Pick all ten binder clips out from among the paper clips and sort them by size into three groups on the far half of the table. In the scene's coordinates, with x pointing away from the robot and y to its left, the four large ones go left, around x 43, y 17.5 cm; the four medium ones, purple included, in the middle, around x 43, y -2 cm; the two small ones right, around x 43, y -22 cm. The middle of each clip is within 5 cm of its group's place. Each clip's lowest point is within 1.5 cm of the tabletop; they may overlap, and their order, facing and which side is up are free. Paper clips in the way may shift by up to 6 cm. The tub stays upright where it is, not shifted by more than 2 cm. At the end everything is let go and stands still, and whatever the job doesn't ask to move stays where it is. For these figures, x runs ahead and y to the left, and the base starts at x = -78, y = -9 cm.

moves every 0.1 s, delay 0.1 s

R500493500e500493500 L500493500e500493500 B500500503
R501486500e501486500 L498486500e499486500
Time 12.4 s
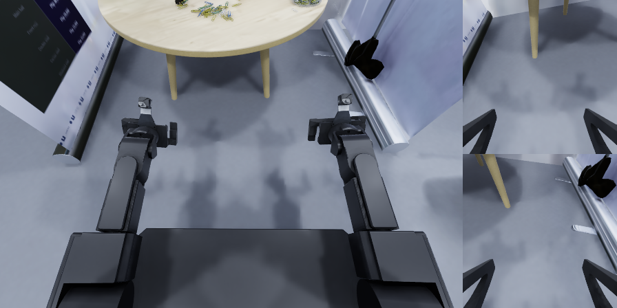C561 R575629351509552585599487497100e580607233 L442630350493552585599514499099e434607232

R501480500e501480500 L498479500e499479500
R500474500e500474500 L498473500e499474500
R500470500e500469500 L498469500e499469500
R500466500e500466500 L498465500e499465500
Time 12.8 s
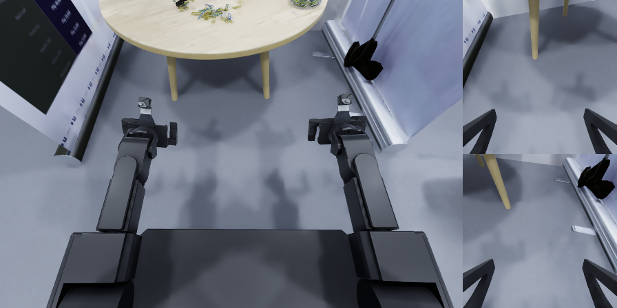C561 R574624351510552585599487496100e577603233 L440625352495553585599514498099e431603235

R501462500e500462500 L498461501e499462500
R500458501e499458500 L499458501e500458500
R500458501e499454499 L499457501e500454500
R501458501e499450499 L498456501e500450500
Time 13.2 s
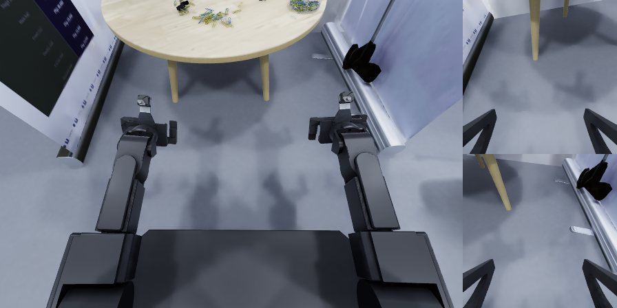C561 R575623354508553584599487499100e583603236 L443624351492553584599514501099e436603233

R502458500e499446498 L497456502e500446500
R502457501e499442498 L496456502e501442499
R502457501e497439498 L496456503e503439499
R501458502e495435498 L496455503e504435499
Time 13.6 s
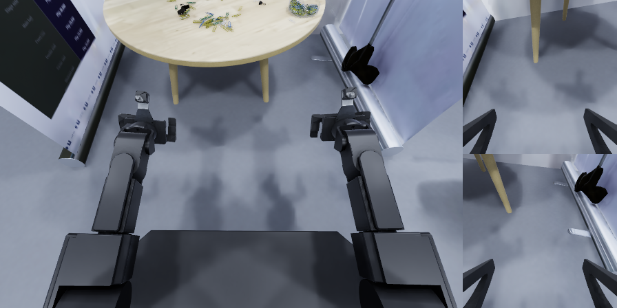C561 R573623350509553584599487497100e580607233 L441624348493554584599514500099e432607231

R501464502e494439498 L497461503e505438499
R502470503e494442498 L497467504e506442499
R502468502e494438498 L497465504e507438499
R502471501e494441498 L497469503e507441499
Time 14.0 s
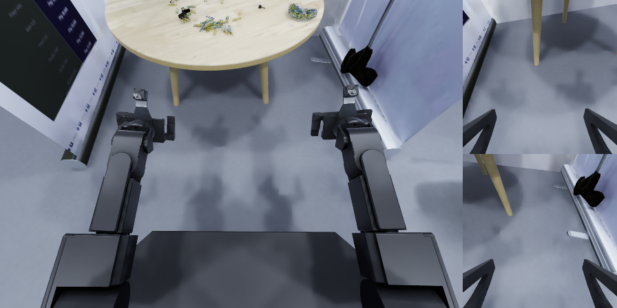C561 R573620350510553584599487496100e579605233 L441621351495553584599514498099e429605234

R502467502e494437498 L497465503e507437499
R502471502e493440498 L497468503e507440499
R502466502e493436498 L497464503e507436499
R502469502e493439498 L497467503e507439499
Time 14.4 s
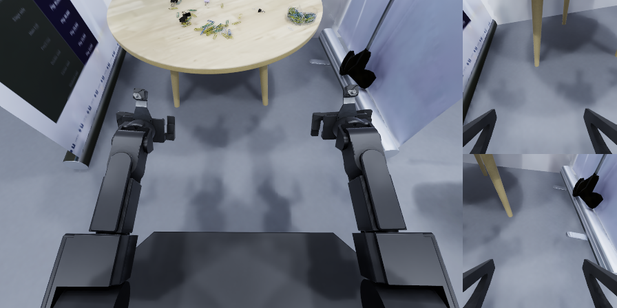C561 R574620352510553584599487497100e581606235 L441621351494553584599514499099e431605234

R502472502e493442498 L497470504e507442499
R502468502e493438498 L497466504e507438499
R502472501e493441498 L497469503e507441499
R502467502e493437498 L497464503e507437499
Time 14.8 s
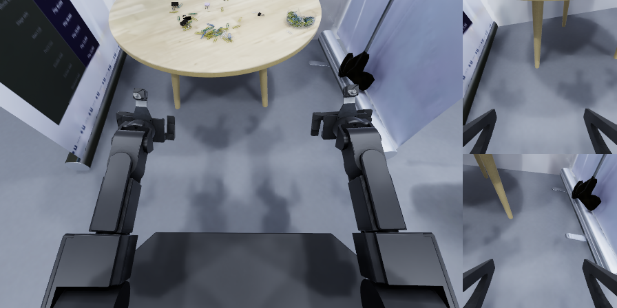C561 R571620352509553584599487497100e578605235 L438621351493553584599514499099e428605234

R502471501e493440498 L497469503e507440499
R502467502e493436498 L497464503e507436499
R502470502e493439498 L497468503e507439499
R502472502e493442498 L497470504e507442499
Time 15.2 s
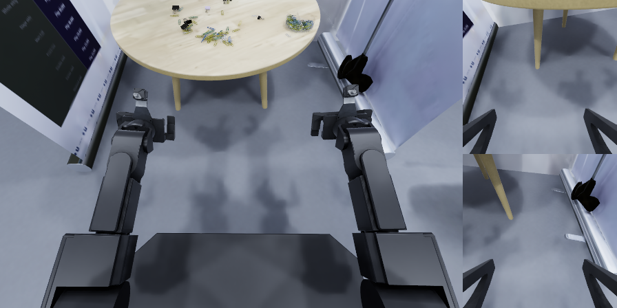C560 R574621350510553584599487496100e580607233 L441622350494554584599514498099e430606233

R502469502e493438498 L497467503e507438499
R502471501e493441498 L497469503e507441499
R502467502e493437498 L497465503e507437499
R502471502e493440498 L497469503e507440499
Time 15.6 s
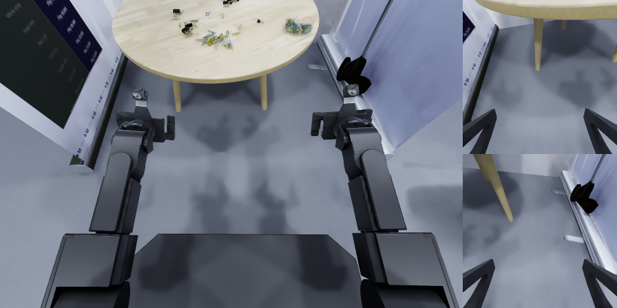C562 R572618349510553584599487496100e578604232 L440619350494553585599514498099e429603233

R502467502e493436498 L497465503e507436499
R502470502e493439498 L497468503e507439499
R502472502e493442498 L497471504e507442499
R502468502e493438498 L497467503e507438499
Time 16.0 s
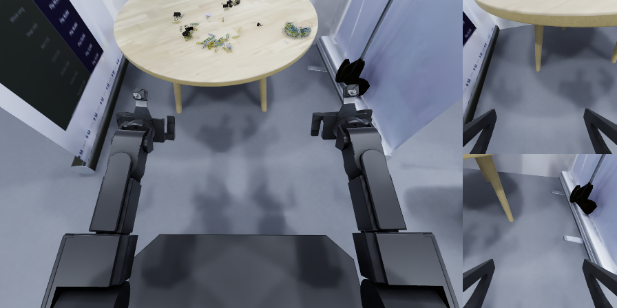C561 R575618350509553584599487497100e582604233 L442619349493553584599514499099e432603232

R502471501e493441498 L497469503e507441499
R502467502e493437498 L497465503e507437499
R502471502e493440498 L497469503e507440499
R502466502e493436498 L497465503e507436499
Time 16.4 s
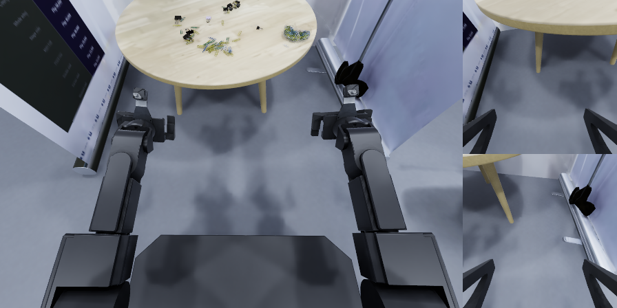C561 R577621349508553584599487498100e586606232 L445621347493553584599514500099e436606230

R502470502e493439498 L497468503e507439499
R502472502e493442498 L497471504e507442499
R502469502e493438498 L496467503e507438499
R502472501e493441498 L497469503e507441499
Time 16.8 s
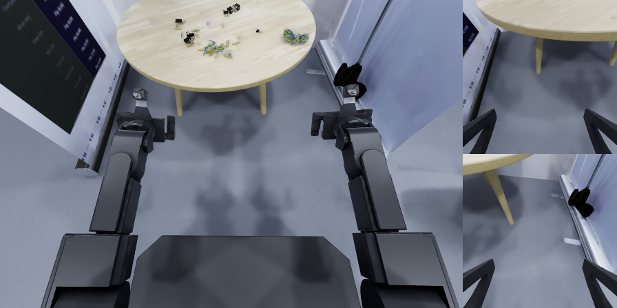C561 R578621351509553584599487497100e585607234 L446622350494553585599514499099e436607233

R502467502e493437498 L497465503e507437499
R502471502e493440498 L496469503e507440499
R502467502e493436498 L497465503e507436499
R502470502e493439498 L496468503e507439499
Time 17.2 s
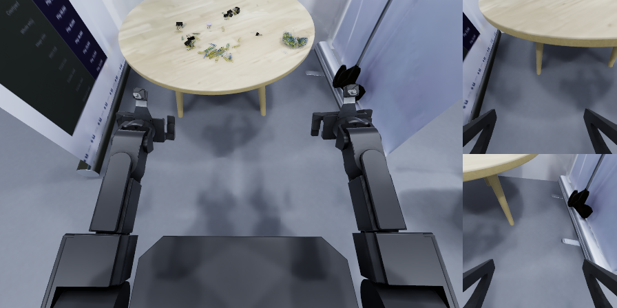C562 R576623350510553584599487497100e583609233 L444624350494553584599514499099e433608233

R502473502e493442498 L497471504e507442499
R502469502e493438498 L496467503e507438499
R502472501e493441498 L497469503e507441499
R502467502e493437498 L497465503e507437499
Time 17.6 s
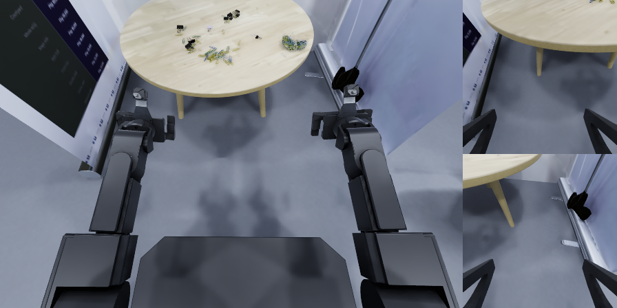C561 R573621350509553585599487497100e579606233 L440621349494553585599514499099e430606232

R502471501e493440498 L496469503e507440499
R502467502e493436498 L497465503e507436499
R502470502e493439498 L496468503e507439499
R502473502e493442498 L497471504e507442499
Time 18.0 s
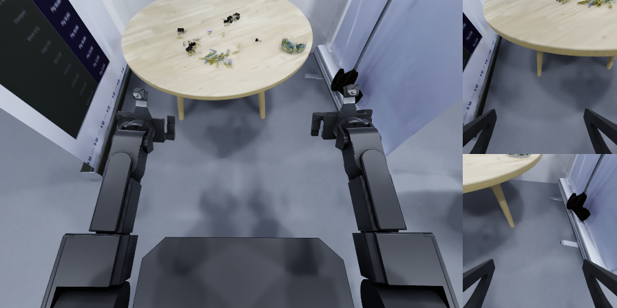C561 R575622349509553584599487497100e582607232 L442623349494553584599514499099e432607232

R502469502e493438498 L496467503e507438499
R502472501e493441498 L496469503e507441499
R502467502e493437498 L496465503e507437499
R502471501e493440498 L496469503e507440499
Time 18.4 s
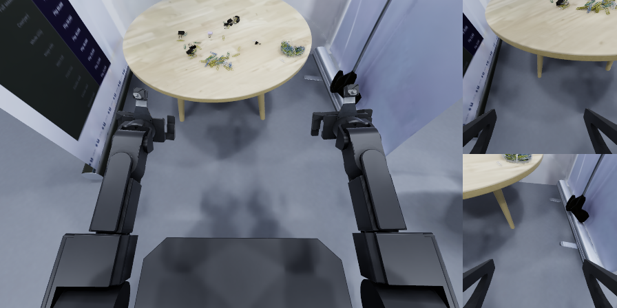C561 R573618349510553584599487496100e579604232 L440619350494553585599514498099e429604233

R502467502e493436498 L496465503e507436499
R502470502e493439498 L496468503e507439499
R502472502e493442498 L496471503e507442499
R502469502e493438498 L496467503e507438499
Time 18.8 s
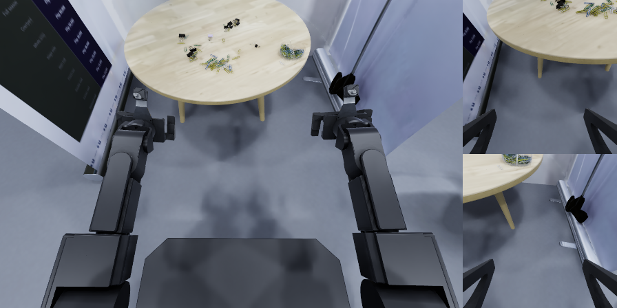C561 R576620350509553584599487498100e584605233 L444620348493553584599514500099e434605231

R502472502e493441498 L496470503e507441499
R502467502e493437498 L496465503e507437499
R502471501e493440498 L496469503e507440499
R502467502e493436498 L496465503e507436499
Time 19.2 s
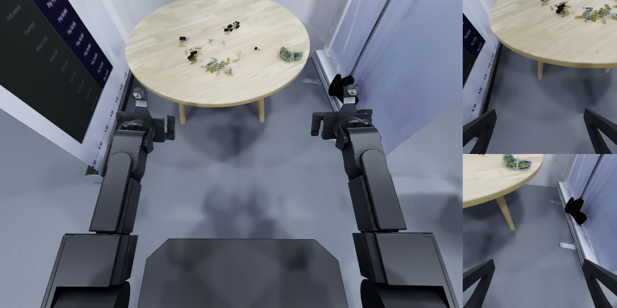C561 R572621349509553584599487498100e579606232 L439621348493553584599514500099e430606231

R502470502e493439498 L496468503e507439499
R502473502e493442498 L496471504e507442499
R502469502e493438498 L496467503e507438499
R502472501e493441498 L496469503e507441499
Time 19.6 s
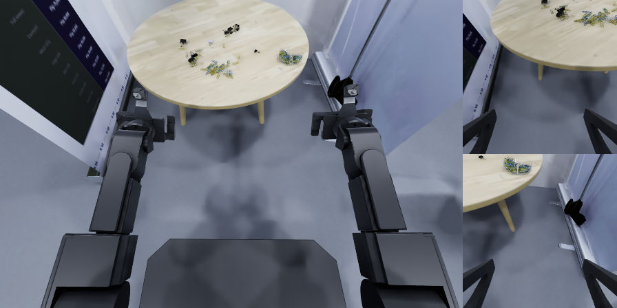C561 R574619350509553584599487497100e581605233 L441620349494553585599514499099e431605232

R502468502e493437498 L496465503e507437499
R502471501e493440498 L496469503e507440499
R502467502e493436498 L496465503e507436499
R502470502e493439498 L496468503e507439499
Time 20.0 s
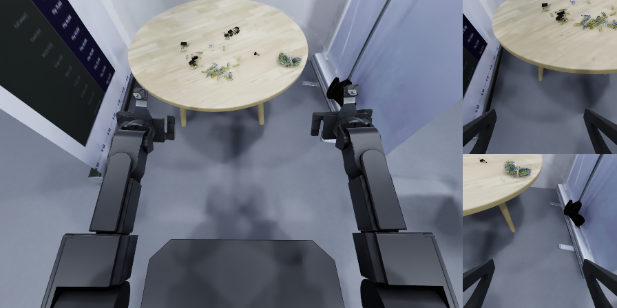C562 R574620349509553584599487497100e581605232 L442620348493553584599514499099e432605231

R502473502e493442498 L496471504e507442499
R502469502e493438498 L496467503e507438499
R502472501e493441498 L496470503e507441499
R502467502e493437498 L496465503e507437499
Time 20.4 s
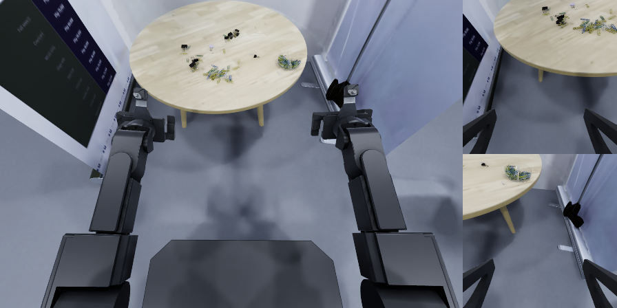C561 R574621350508553585599487498100e582606233 L442621348493553584599514500099e433606231

R502471501e493440498 L496469503e507440499
R502467502e493436498 L496464503e507436499
R502470502e493439498 L496468503e507439499
R502473502e493442498 L496471504e507442499
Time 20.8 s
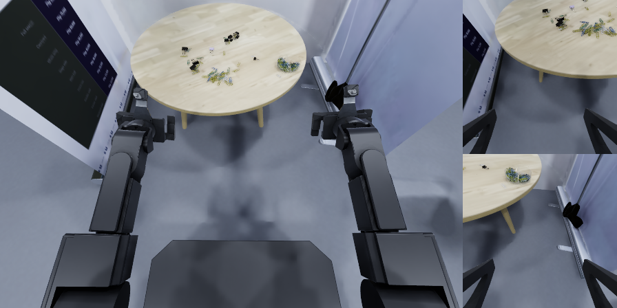C561 R572622349509553584599487497100e579607232 L439622348493553584599514499099e429607231

R502476502e493445498 L496474503e507445499
R502479501e493448498 L496476503e507448499
R502482501e493451498 L497480502e507451499
R501484500e493454498 L498482501e507454499
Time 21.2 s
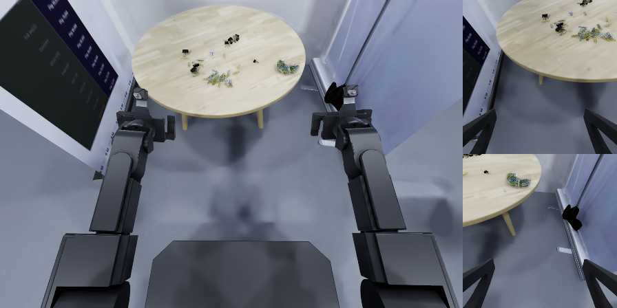C562 R570620347509552585599487497100e576605230 L437620346494552585599514499099e427605229

R501484500e493457498 L498482501e507457499
R501483500e494460498 L498481501e506460499
R501484499e495462498 L498482501e506463499
R501483500e495465498 L500483501e506466499
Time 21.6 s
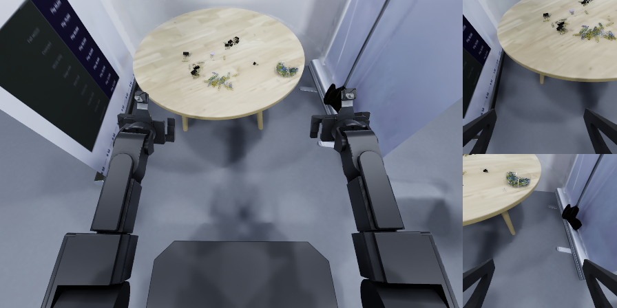C561 R574622350509552585599487498100e581604232 L440622349493553585599515499099e431603231

R500484500e495468498 L502483501e506469499
R499484500e495471499 L503483500e506471499
R497484499e495474499 L502483500e504474500
R497483500e496477499 L500483500e502476499
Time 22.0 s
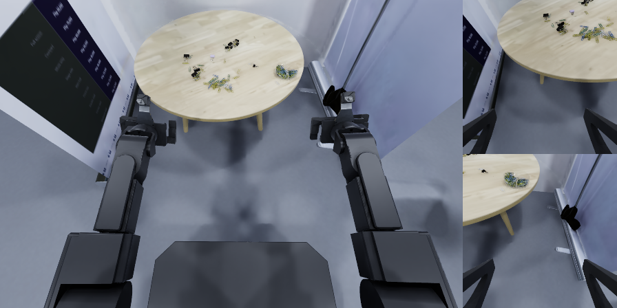C561 R575627349510552585599487496100e580606231 L441627349494552585599514498099e431606231

R500483500e498479500 L500484499e501479500
R500484500e499482500 L501484500e501482500
R500487500e499485500 L501487500e501485500
R499489501e499488500 L501490500e501488500
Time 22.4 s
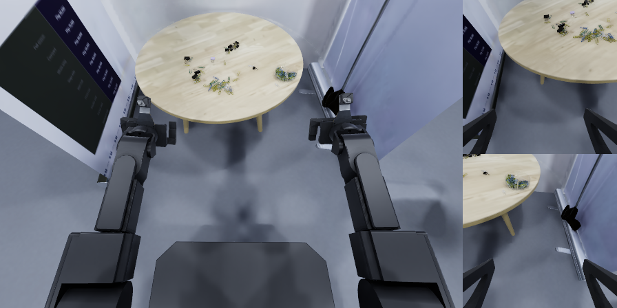C562 R575628348510552584599487496100e579607230 L441629349494553585599515498099e431607231

R499492501e499491500 L501493500
R499496500 L501496500
L501498500
hold
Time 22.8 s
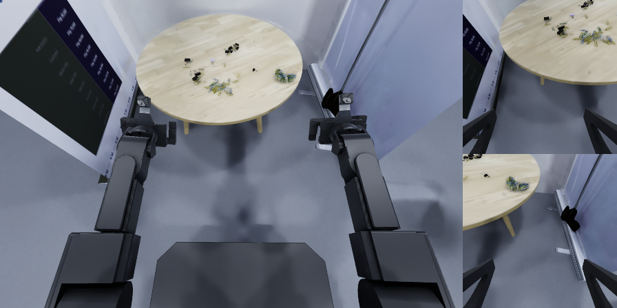C562 R573630349510552585599487497100e578609232 L439631349493553585599515499099e430609231

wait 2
B505501501
B510501501
B515502500
B519502500
B521503501
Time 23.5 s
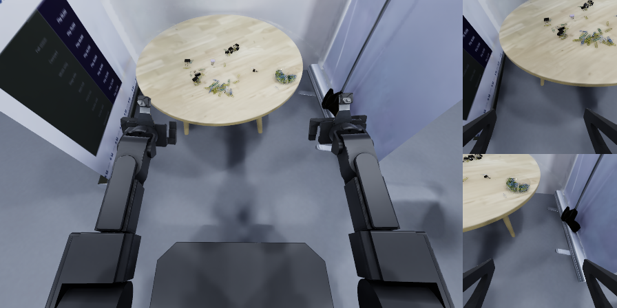C562 R573630350510552585599487497100e578609232 L439631349494552585599514499099e431609232

B521503500
B521503500
B521503501
B520503501
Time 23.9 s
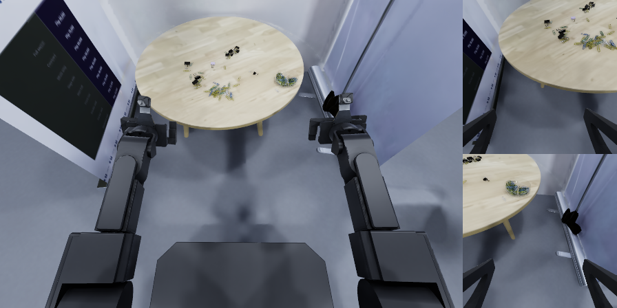C561 R573626351511552585599487495100e576605233 L439627353495552585599514497099e428605235

B520504500
B520504500
B520504500
B521503500
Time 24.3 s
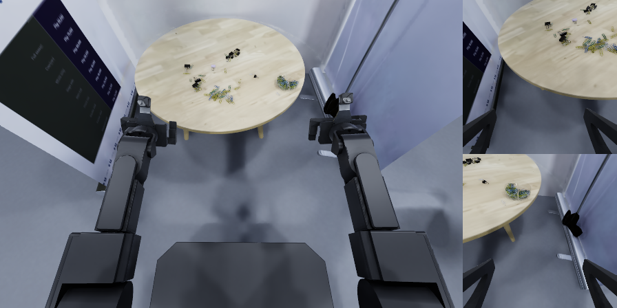C561 R573627353510552585599487497100e578606235 L439628352494552585599514499099e431606234

B521503500
B521503500
B521503500
B521504500
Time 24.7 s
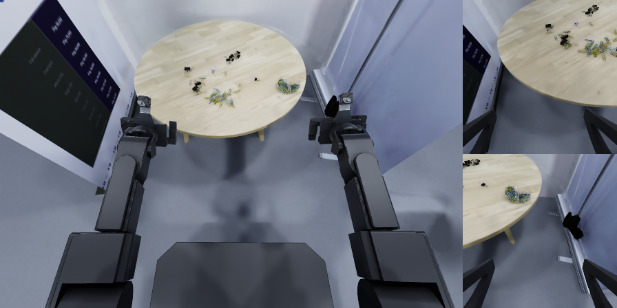C561 R577626350510552585599487497100e582605232 L443626350494552585599514499099e435605232

B521504500
B520504500
B520503500
B520503500
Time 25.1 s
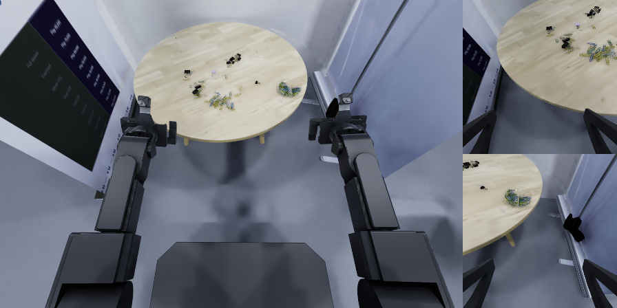C562 R576627349510552585599487497100e580606231 L442628349494552585599514498099e433606231

B520503500
B521503500
B521504500
B521504500
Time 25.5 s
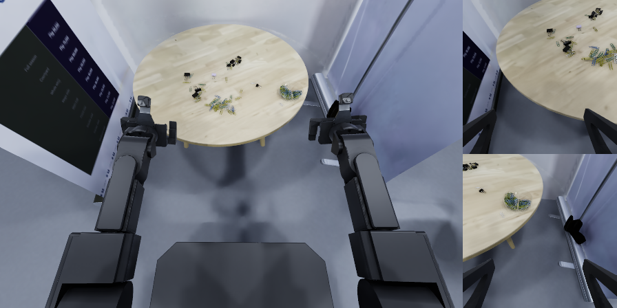C561 R575626351510552585599487496100e579605233 L441627351494552585599514498099e431605233

B521504500
B521503500
B521503500
B520503500
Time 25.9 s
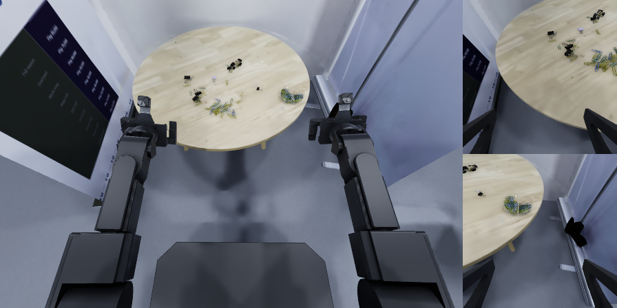C561 R576627353508552585599487498100e583606235 L442628351492552585599514500099e436606233

B520503500
B520504500
B520504500
B521504500
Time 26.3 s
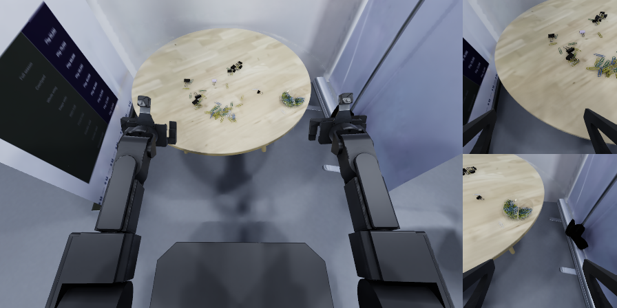C560 R573627357510552585599487497100e578606239 L439627357494552585599514499099e431605239

B521503500
B521503500
B521503500
B521503500
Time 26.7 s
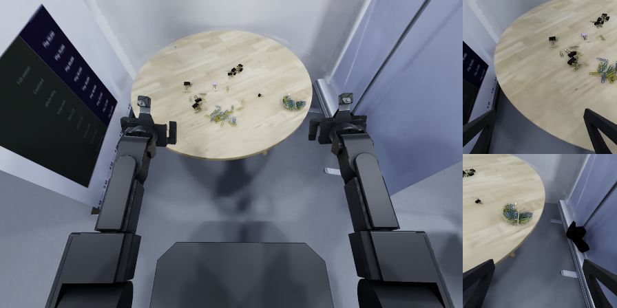C561 R574624353509552585599487497100e580602235 L440624352493552585599514499099e432602234

B521504500
B520504500
B520504500
B520503500
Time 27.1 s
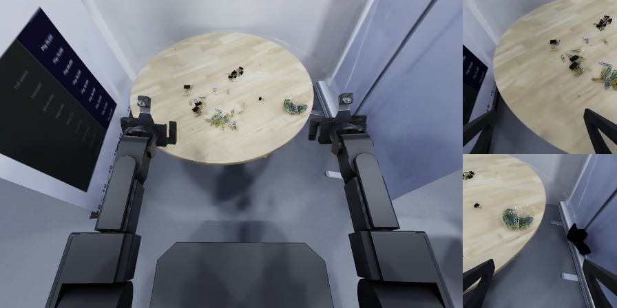C561 R575627351509552585599487497100e580606233 L441627350493552585599514499099e433606232

B520503500
B521503501
B521503500
B521504500
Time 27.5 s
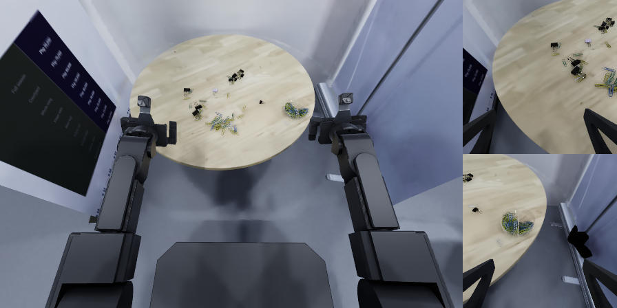C561 R574629352509552585599487497100e579608234 L440629351493552585599514499099e432607233

B521504500
B521504500
B521503500
B520503500
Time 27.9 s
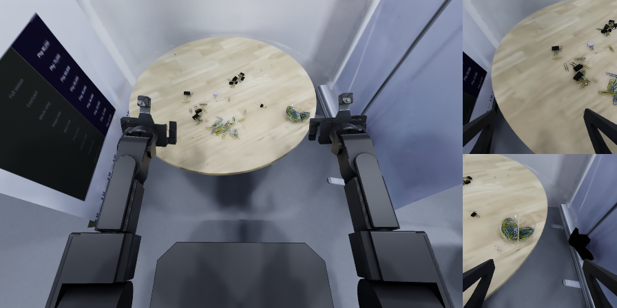C561 R573626353509552585599487497100e579605235 L440627351493552585599514499099e432605233

B520503500
B520503500
B520504500
B521504500
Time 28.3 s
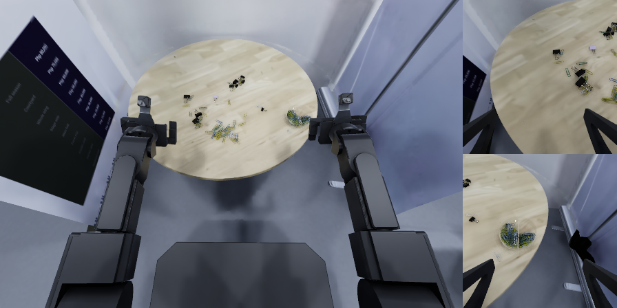C561 R575628350510552585599487497100e579606233 L441628350494552585599514498099e432606232

B521504500
B521503500
B521503500
B521503500
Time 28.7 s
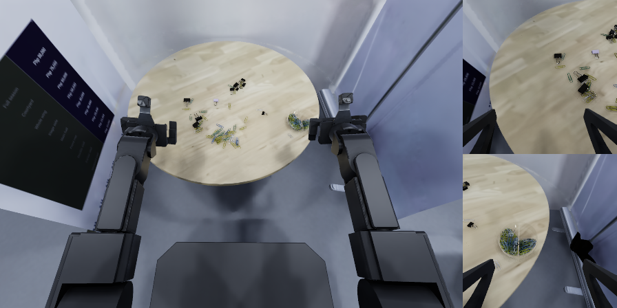C561 R572627346510552585599487497100e576606228 L438628345494552585599514498099e429606228

B521503501
B520504500
B520504500
B520504500
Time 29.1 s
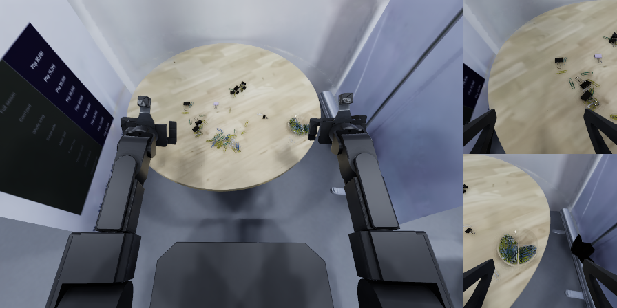C561 R573628352510552585599487496100e577607234 L439628352494552585599514498099e430607235

B520503500
B521503500
B521503500
B521503500
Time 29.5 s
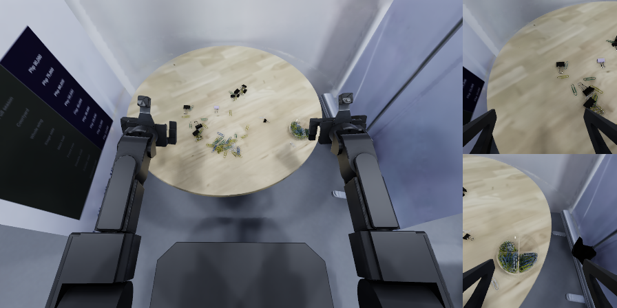C562 R574628351510552585599487497100e578607233 L440628351494552585599514498099e431606233

B521504500
B521504500
B520504500
B520503500
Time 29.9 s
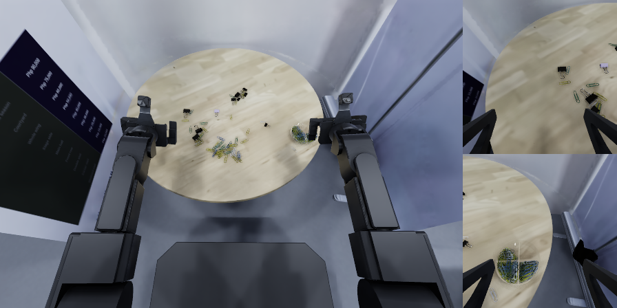C561 R569628349509552585599487497100e574607231 L435628349493552585599514499099e427607231

B520503500
B520503500
B521503500
B521504500
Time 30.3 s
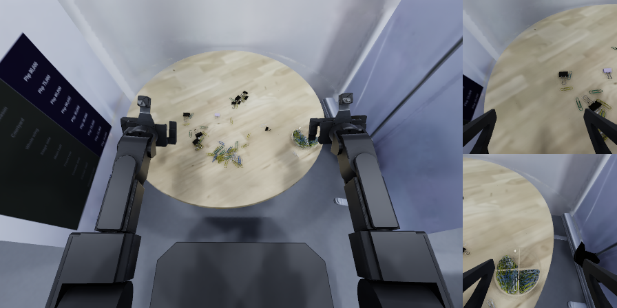C561 R574627354509552585599487497100e579606236 L440628353493552585599514499099e432606235

B521504500
B521504500
B521503500
B521503500
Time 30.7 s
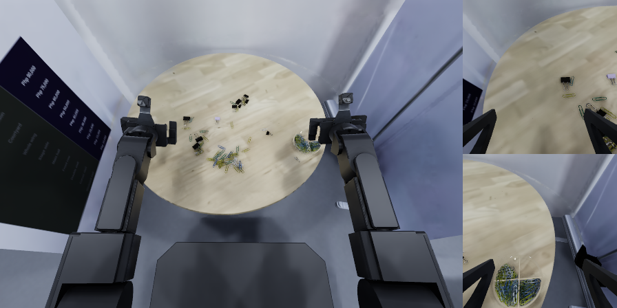C561 R576627350510552585599487497100e581606232 L442628350494552585599514499099e434606232

B521503500
B520503500
B520504500
B520504500
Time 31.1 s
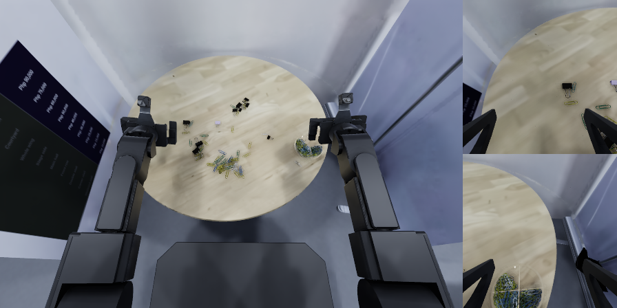C561 R574625354510552585599487497100e578604236 L440626354494552585599514498099e431604236

B520504500
B521503500
B521503500
B521503500
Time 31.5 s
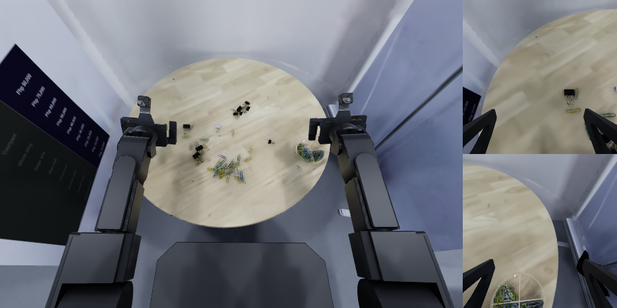C561 R578624352509552585599487498100e584603234 L444625350493552585599514500099e437603232

B521503500
B521504500
B521504500
B520504500
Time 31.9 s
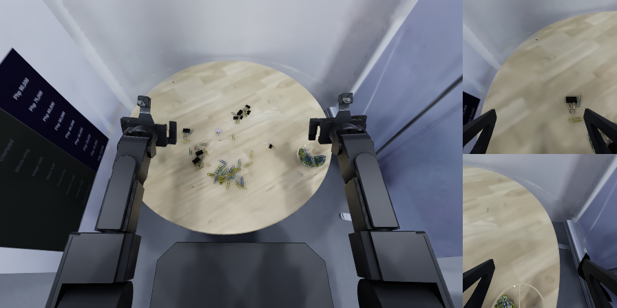C561 R575627352510552585599487497100e580606234 L442627351494552585599514499099e433605233

B520503500
B520503500
B520503500
B521503500
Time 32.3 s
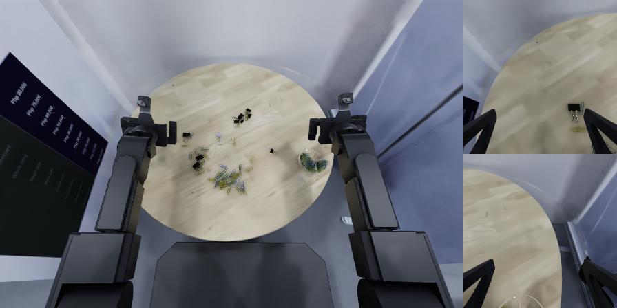C561 R574626351509552585599487497100e579604233 L440626350493552585599514499099e432604232

B521504500
B521504500
B521504500
B521503500
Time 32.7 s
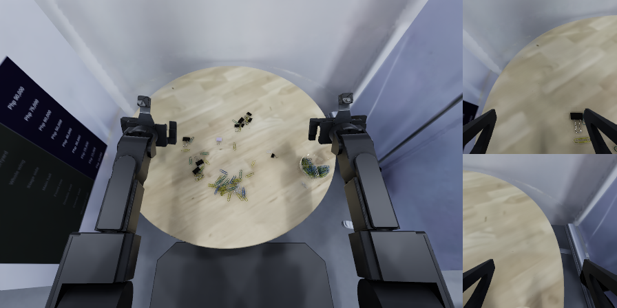C561 R574628351510552585599487497100e578607233 L440628350494552585599514498099e431606233

B520503500
B520503500
B520503500
B520503500
